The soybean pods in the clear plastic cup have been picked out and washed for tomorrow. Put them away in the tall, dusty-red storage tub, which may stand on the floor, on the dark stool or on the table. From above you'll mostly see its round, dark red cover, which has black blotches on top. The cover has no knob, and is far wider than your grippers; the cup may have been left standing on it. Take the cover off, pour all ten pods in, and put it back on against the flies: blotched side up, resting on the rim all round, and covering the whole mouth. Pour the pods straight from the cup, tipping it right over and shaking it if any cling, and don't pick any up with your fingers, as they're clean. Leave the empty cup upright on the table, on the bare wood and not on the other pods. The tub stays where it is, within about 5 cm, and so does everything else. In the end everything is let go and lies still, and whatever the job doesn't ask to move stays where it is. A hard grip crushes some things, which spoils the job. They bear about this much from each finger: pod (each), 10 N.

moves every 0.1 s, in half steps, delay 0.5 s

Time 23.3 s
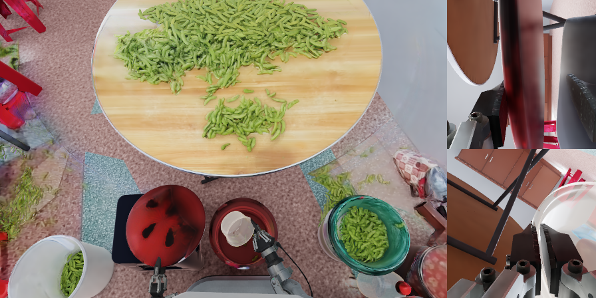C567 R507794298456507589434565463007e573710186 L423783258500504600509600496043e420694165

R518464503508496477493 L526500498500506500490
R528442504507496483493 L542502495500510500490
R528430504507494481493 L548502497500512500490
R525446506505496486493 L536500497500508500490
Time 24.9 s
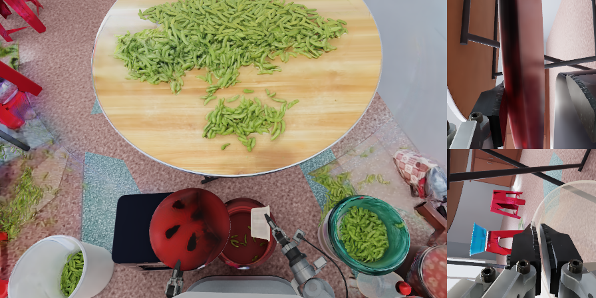C567 R524767299448516584532595501007e603691179 L443784255518505598508599494043e420694166

R520448503505496488493 L530500502502506500490
R530442504505496482493e540442501 L536500499500508500490
R533426508507494479493e547428507 L548500497500512500490
R520446505505496488493 L532498500502508500490
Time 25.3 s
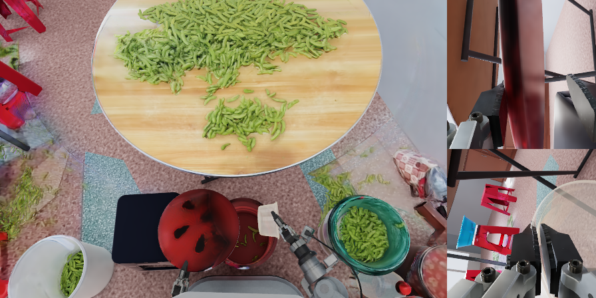C567 R530757300447520582543590505007e613681180 L450785254524505597508599493043e420694166

R520448505505496486493 L532500502502506500490
R528442502505496482493 L538502501502508500490
R532426506509494479493 L550504496500512500490e495508514
R518450503505494488493 L532502500500508500490e491506513
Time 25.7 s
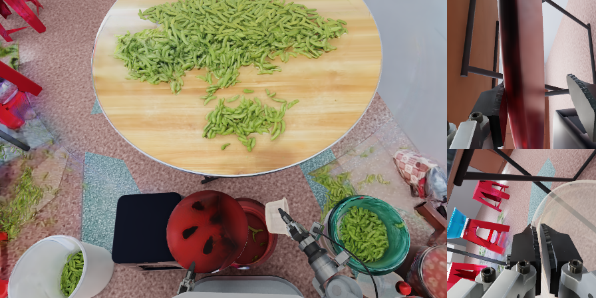C567 R535746300446524581553584510007e621671181 L457785253529505596507599493043e421695167

R518452503505494486493 L528508500500508500490
R528442504505496482493e532400556 L532516502500508500490
R529428506507492479493e517400519 L540522499498508502490
R514452501503494488493 L530514500
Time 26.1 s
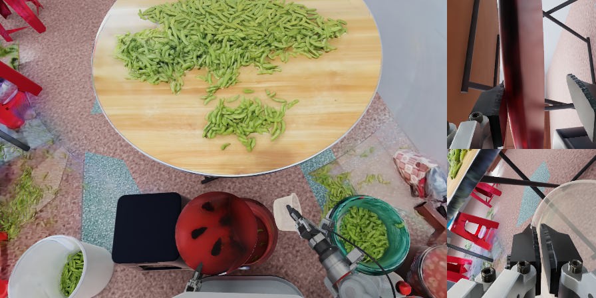C567 R541735301447528580562577515007e629657186 L464786253535505594507599493043e421696168

R521454509505496484493 L524520500498506500490
R529440518507496479493 L526530500498506502490
R532428526509496479493 L530534502496506502490
R529430534508494477493 L528538500496506502490e510522531
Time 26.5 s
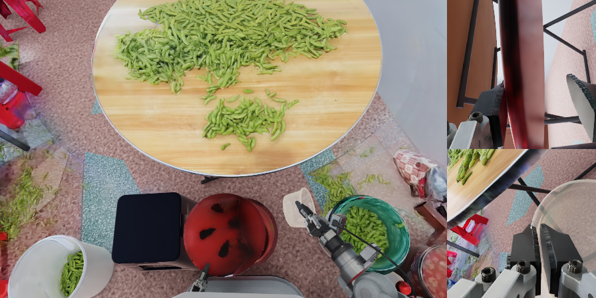C567 R546724302447531579570569520007e636640193 L470788252540506592506599491043e421698171

R523432542508494477493 L522542500494506502490e511524535
R521434545510494477493 L520542503494504502490
R516440549509494479493 L520542503494502502490
R512444559508494477493 L518542503494504504490
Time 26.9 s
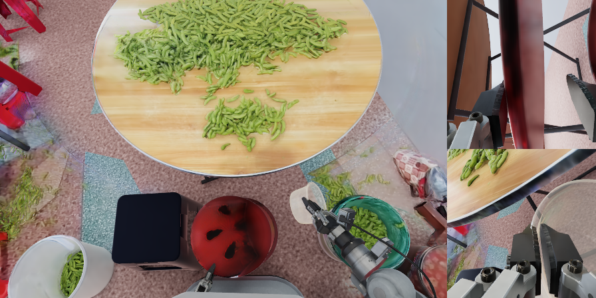C567 R550714303448536577577559525007e633633183 L475793251543508590504599489043e423701174

R508444562510494477493 L514542503492504505490
R505452566510494477493 L510540503492502505490
R505460570508492477493 L510536503492502505490
R505466568509494479493 L510530503492502505490
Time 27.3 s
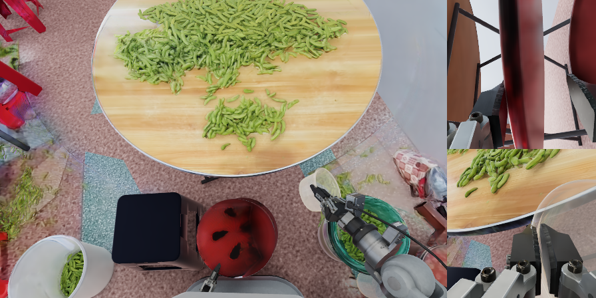C567 R554703310450541576584546530007e630632177 L478802251545513588502599484043e426705179

R507476568509496479493 L506524504494500502490
R501488566507494479493 L506520504494500502490e493504515
R501494570507494479493 L504520506e498508522
R501498572507494479493 L506518502
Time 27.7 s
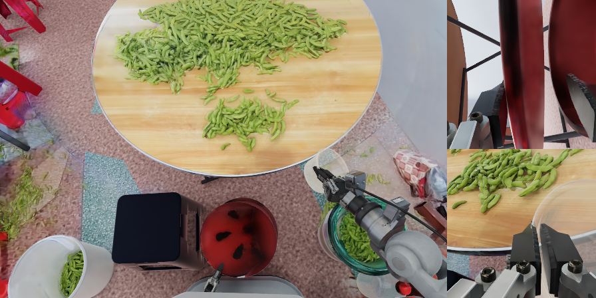C567 R555694322453546576588530536007e634634185 L480810251546519587499598479043e430708183

R501502570507494479493 L500514506500502502514
R501506572507496479493 L502510504498500502508
R501512568507496479493 L502518504494502502511
R501518566507494479493 L500532502490502505505
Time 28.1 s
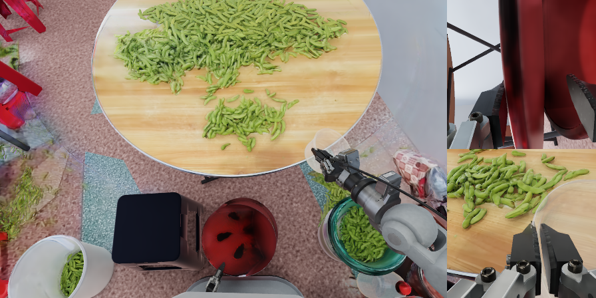C567 R555691335456549575590516542007e638633201 L481815251545525586497597474043e431709185

R502522560507494481493 L500542504487504509511
R504524556505496482493 L502544506483504509509
R503524548503498484493 L503532508488502507512
R503520542503498488493 L504524506492502505507
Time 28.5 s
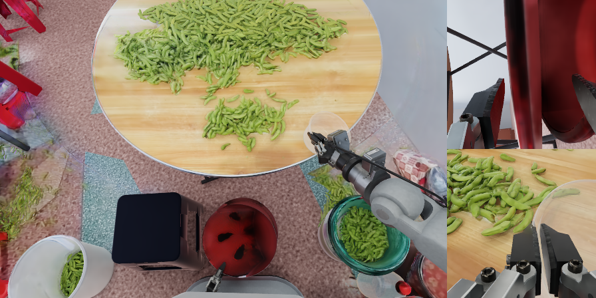C567 R554692348460552576589501546007e639629218 L481817251546526585496596473051e432710188

R504520532503498490493 L502522500494502504517e495504516
R506518528503498490493 L498516496496502502514e497506518
R503514520502498494493 L493508480500502506508
R505510516502500496493 L482504471501500510500
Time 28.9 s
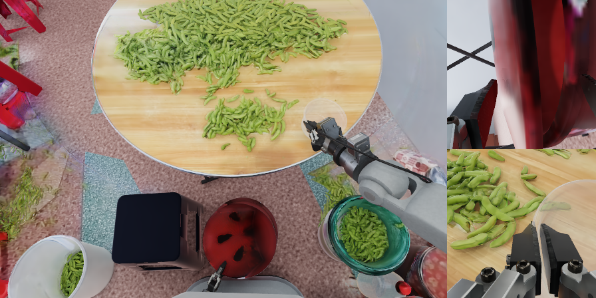C567 R553696359464554576586487550007e637627233 L481825252546536581490593465063e431710189

R505508512 L481502465501500508500
R503504508 L486504475
R502502506502500498493 L489506483500502506483
R502502506 L489504483500502506483
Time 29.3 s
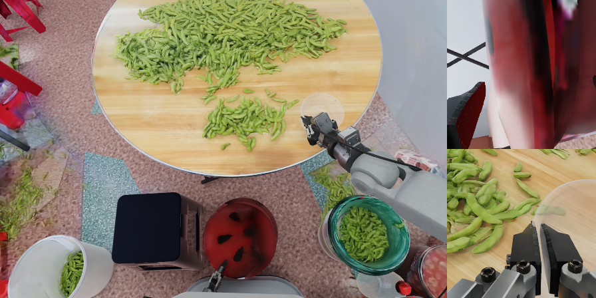C567 R553699365466555576583480551007e635625240 L482827252546538580489592463079e430711190

R502502506 L488502479498500506487
R504502506 L486504479498500506500
R502502506502500498493 L489504481e488496499
R503504508 L491504489e488500507
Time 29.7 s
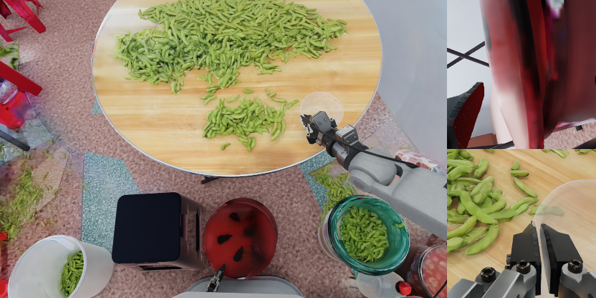C567 R553701367467556576583478552007e635625242 L480826248544539581485592464078e430710188

R503504508 L497506490
R504502506 L498504498
R502500504 L496506500
L494506498
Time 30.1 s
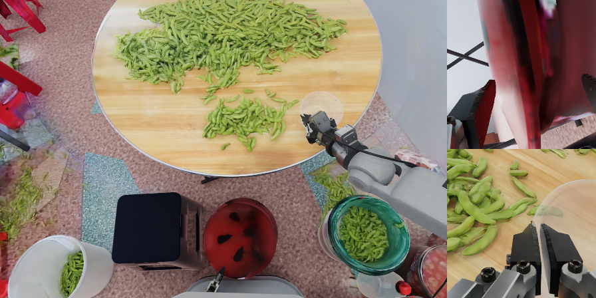C567 R554701367467556577582477552007e634625243 L478826246543539581483592464064e428709186

L494506498
L496504498
L496502498
L500502500
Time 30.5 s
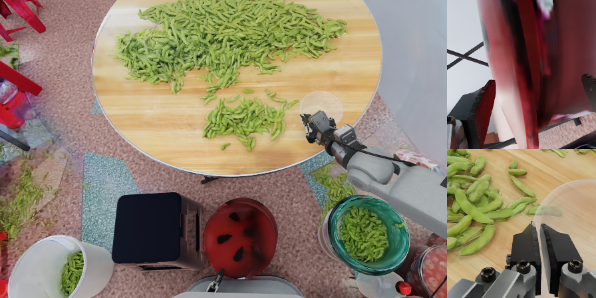C567 R554702368468556577582476552007e634625244 L478826244543539581483592464064e427709187

hold
hold
hold
hold
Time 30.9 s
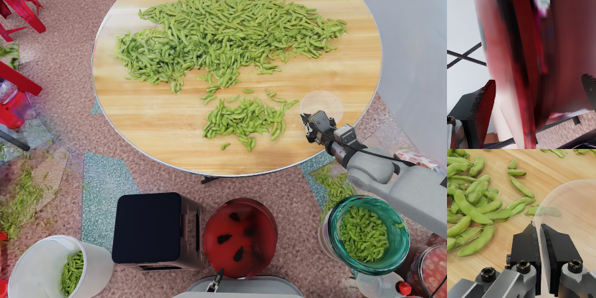C567 R554702368468555577582476552007e634625244 L478826244543540581482592464064e427709187

R502514500498500496493 L502500500502500502468
R502528500494498494493 L500502500502500502468
R504532498494498496493 L502502500500500500476
R504526500 L500502500500500500486
R502518498 L505502508500500500486
R502510498 L509502517500500500486
R502506500500502498514 L516502529
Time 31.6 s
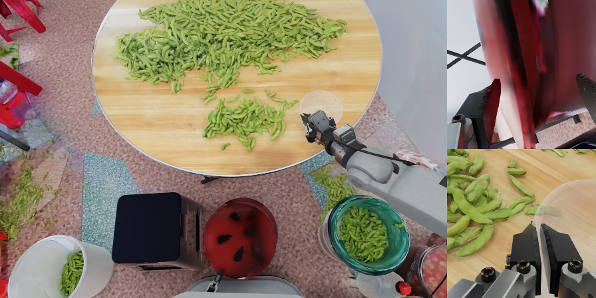C567 R554703368468556576582476552007e634625245 L478826244543540581481592465051e427709187

R502504500500502500513 L521502535
R498502498500500500527 L518502533
R500498498500500500520 L514502527
R502492494500500500516 L509502517e491502513
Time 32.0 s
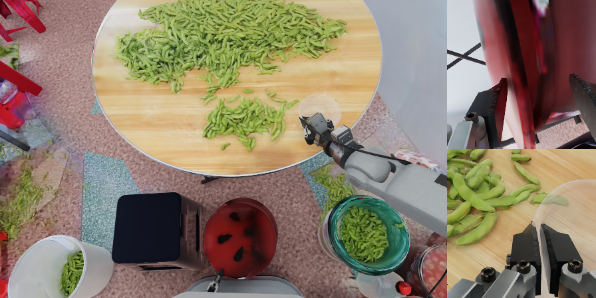C567 R554707368468558575581476553007e633626247 L478826245543540581481592465046e428709188

R504484494500500500506 L505502512e491502513
R501478492500500500506 L502502506500502502527
R501474492 L500502502500502502527
R501468488500500500505 L493498492500500502522
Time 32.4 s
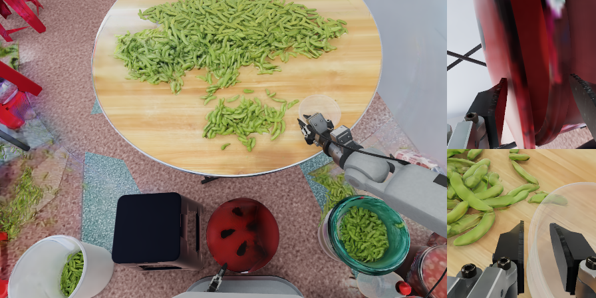C567 R554708369469558575582476552027e633626247 L481826251543540581482592465046e428710189

R505464486 L489494485500500500507
R505460482502498500505 L484490473
R505458480 L480486467
R506458477500500502505 L479474463
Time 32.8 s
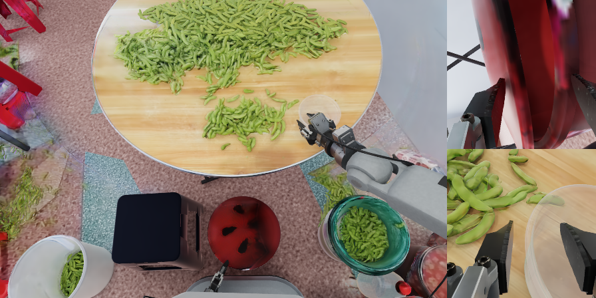C567 R555705367469558575582476552039e634625244 L483827253543540581481592464057e427710191

R504456476 L477464462
R505466482 L484464471
R501476488 L489470481
R501484492 L493474490
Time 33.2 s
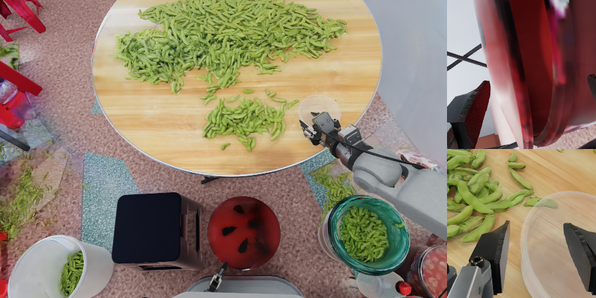C567 R556699364469558575581475553044e636624239 L481826250543540581481592464071e425709189

R502486494 L493480490
R500488494 L493486490
R501484490 L493482490
R503480486 L491478491
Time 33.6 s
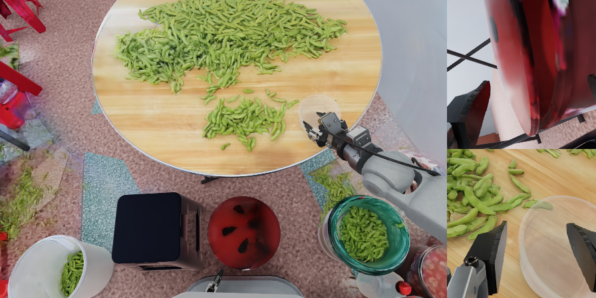C567 R557692360469558575582476553048e637625232 L478820244543540581481591464071e418704183

R501484492 L493484492
R500490498 L496492496
L496498498
L494500498
